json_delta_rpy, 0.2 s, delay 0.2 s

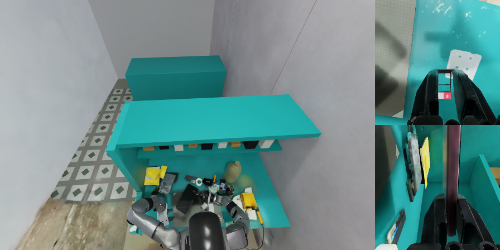R 277 8 102, 39 92 -1, 0 2 100, 9. L 167 197 58, -12 -4 -99, -21 98 -1, 15. Camera -60 63 1131, 67 -4 -74, -6 -100 -1

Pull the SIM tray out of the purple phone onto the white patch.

{"right": {"grip": 0.00}, "left": {"position": {"x": 0.7, "y": 4.0, "z": -3.9}, "rotation": {"roll": 0.0, "pitch": -0.2, "yaw": -1.0}, "grip": 0.00}}
